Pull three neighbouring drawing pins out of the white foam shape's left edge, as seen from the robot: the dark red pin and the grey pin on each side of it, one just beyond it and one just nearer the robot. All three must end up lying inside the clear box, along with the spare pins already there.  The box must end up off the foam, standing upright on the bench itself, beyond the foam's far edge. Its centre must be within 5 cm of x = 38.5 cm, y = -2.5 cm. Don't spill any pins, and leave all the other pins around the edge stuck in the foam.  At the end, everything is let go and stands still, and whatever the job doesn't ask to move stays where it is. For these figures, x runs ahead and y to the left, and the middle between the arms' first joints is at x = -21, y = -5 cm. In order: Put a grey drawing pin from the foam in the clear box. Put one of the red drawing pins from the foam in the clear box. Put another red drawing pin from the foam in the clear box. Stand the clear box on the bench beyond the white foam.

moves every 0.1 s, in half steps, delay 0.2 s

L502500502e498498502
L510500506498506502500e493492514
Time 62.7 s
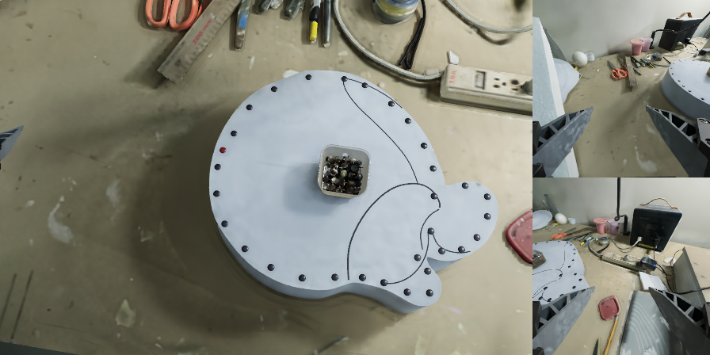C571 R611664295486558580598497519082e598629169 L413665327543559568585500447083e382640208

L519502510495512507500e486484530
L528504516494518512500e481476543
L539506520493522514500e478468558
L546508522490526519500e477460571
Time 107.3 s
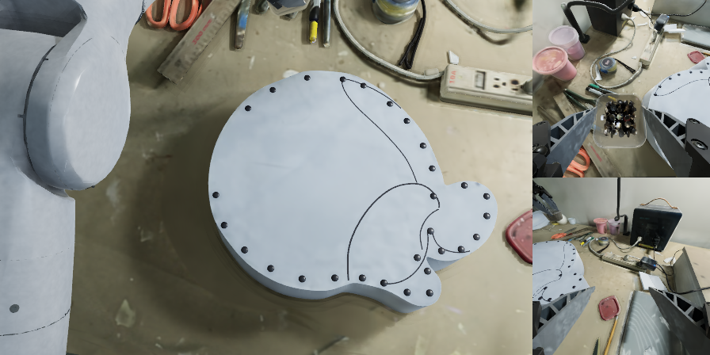C571 R611664295486558580598497519082e598629169 L508665375548587514528500404067e458590293

L500504498
hold
hold
hold
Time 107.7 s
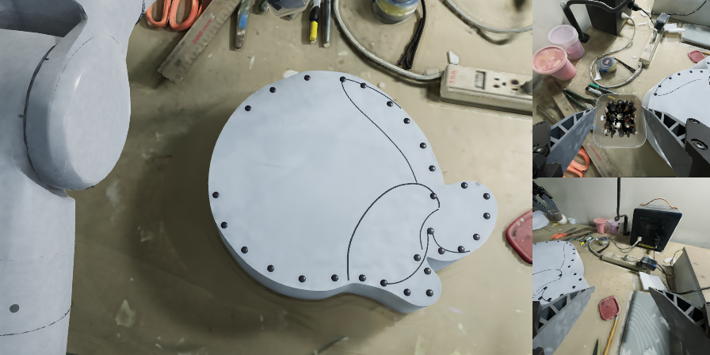C571 R611664295486558580598497519082e598629169 L508665375548587514528500404067e458591294

hold
L501524504e499512506
L500584510e502546520
L500654508e507586531
L499694496e507608531
L498686484e505606523
L500628482e505574511
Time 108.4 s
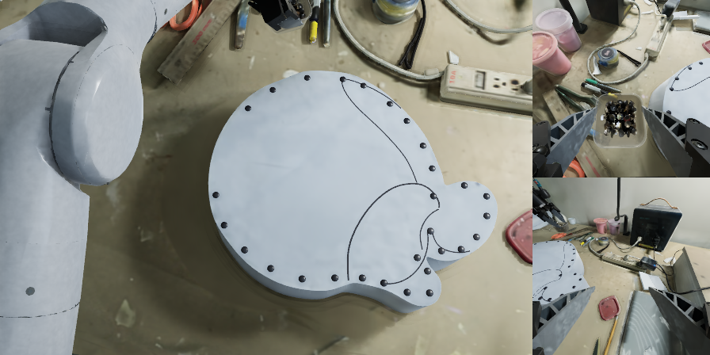C571 R611664295486558580598497519082e598629169 L508685377548586515528501404067e458600297

L502556489e503532503
L502510500
hold
hold
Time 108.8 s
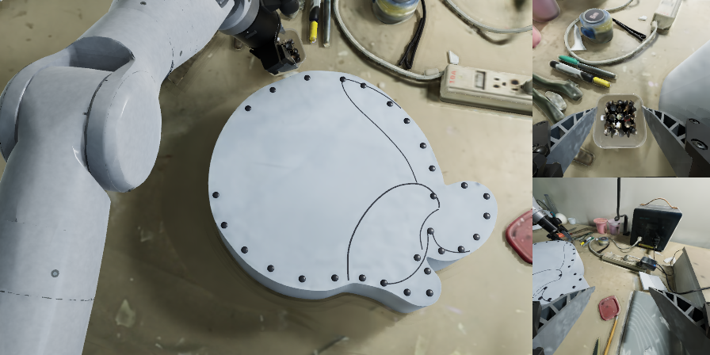C571 R611664295486558580598497519082e598629169 L508706374548587514528500404067e459613300

hold
L500502500
L500506500
L500512500
L500514500
L500512500
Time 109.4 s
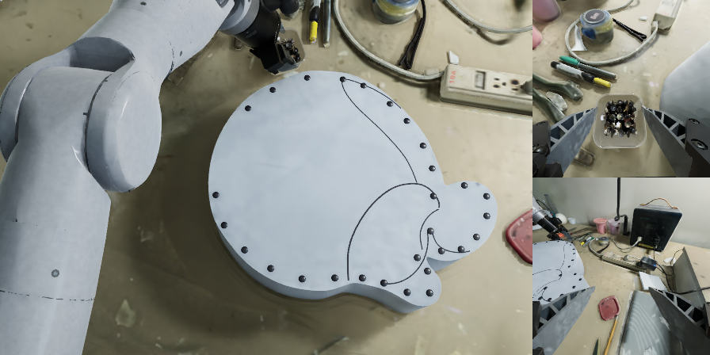C571 R611664295486558580598497519082e598629169 L508707375548587514528500404067e459614300

L500510500
L500500500
L500500500
hold
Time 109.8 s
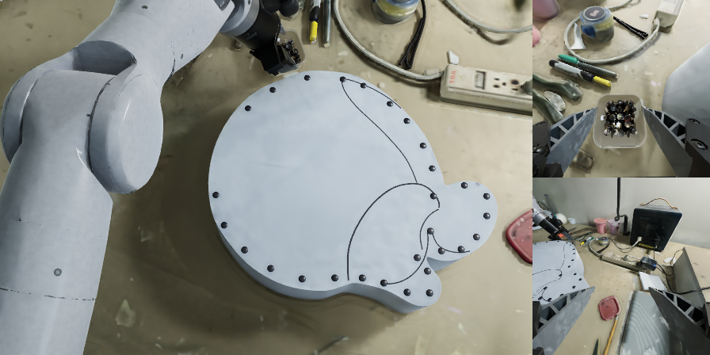C571 R611664295486558580598497519082e598629169 L508708375548587514528500404067e459615300

hold
hold
hold
hold
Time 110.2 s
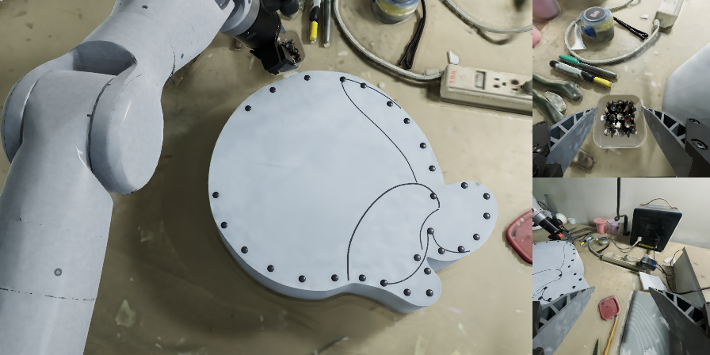C571 R611664295486558580598497519082e598629169 L508708375548587514528500404067e459615300

L500500500500500500516
L500500500500500500516
L496474499500500500511
L493448497
L479414499
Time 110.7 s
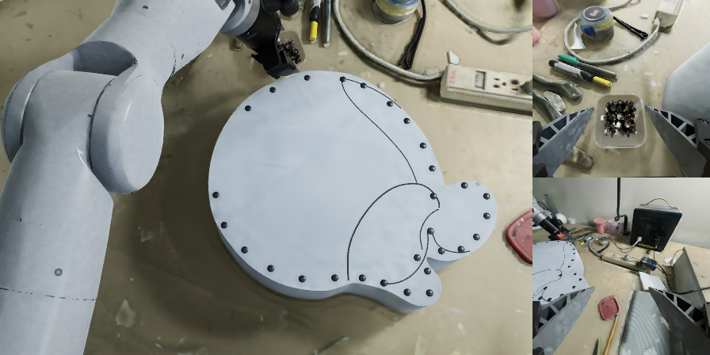C571 R611664295486558580598497519082e598629169 L508707375548587514528500404081e459614300

L464398494
L473432498
L490476500
L499504494
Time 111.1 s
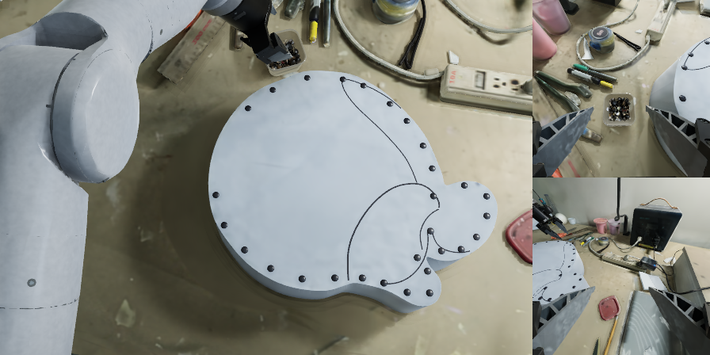C571 R611664295486558580598497519082e598629169 L504692374548587514528500404082e456602298

L500500500
hold
hold
hold
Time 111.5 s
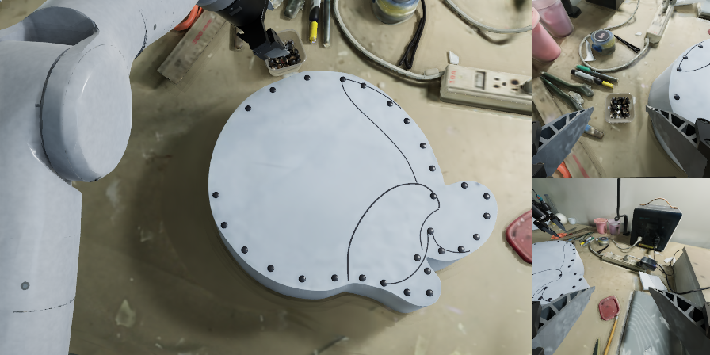C571 R611664295486558580598497519082e598629169 L503691373548587514528500404082e456600298

hold
hold
hold
hold
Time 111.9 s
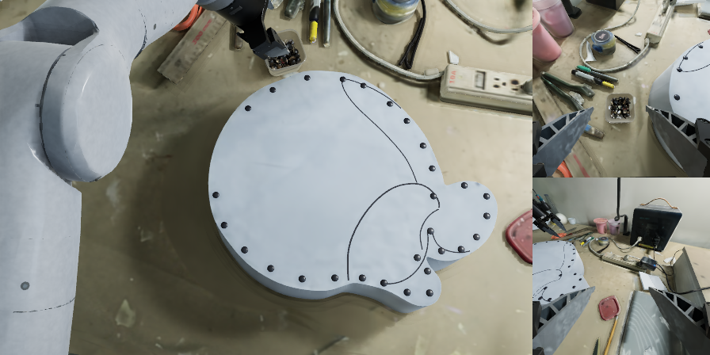C571 R611664295486558580598497519082e598629169 L503691374548587514528500404082e456600298

hold
hold
hold
hold
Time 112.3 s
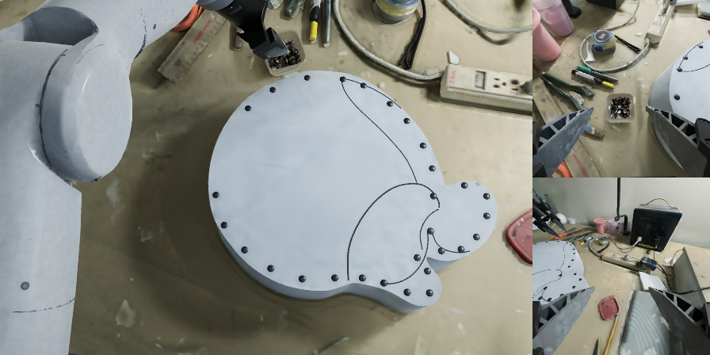C571 R611664295486558580598497519082e598629169 L503691374548587514528500404082e456600298

hold
hold
hold
hold
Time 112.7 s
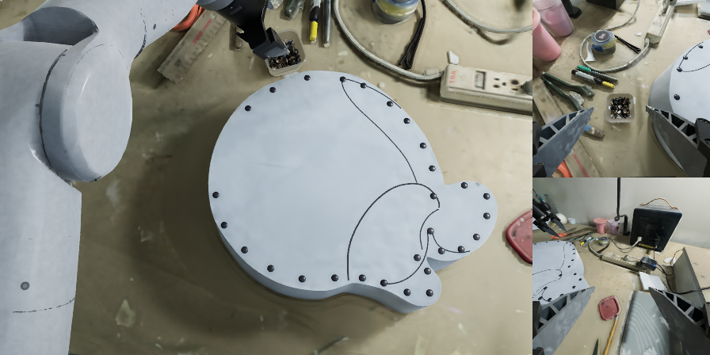C571 R611664295486558580598497519082e598629169 L503691374548587514528500404082e456600298

done
